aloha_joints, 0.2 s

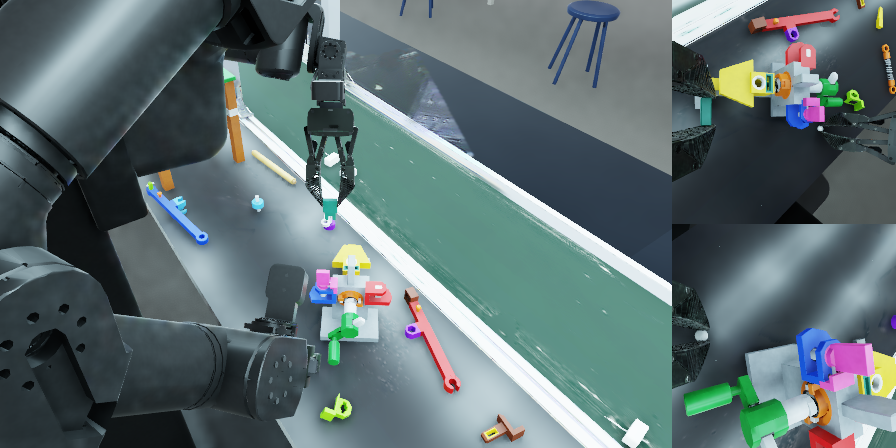R joints 61 -23 6 -107 15 0 16, 42 -185 17, 42 41 -81, 71 -70 0, 11. L joints -20 35 -60 -119 -30 26 -80, 211 -15 158, -29 -40 -87, -79 61 -1, 26. Camera -169 -601 717, 42 62 -66, 83 -56 0
[-0.354, 0.607, -1.044, -2.079, -0.518, 0.452, -1.399, 0.27, 1.065, -0.401, 0.112, -1.865, 0.256, -0.005, 0.281, 0.11]

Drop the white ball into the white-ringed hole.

[-0.354, 0.607, -1.044, -2.079, -0.518, 0.452, -1.399, 0.00, 1.167, -0.418, 0.081, -2.070, 0.283, 0.127, 0.308, 0.00]
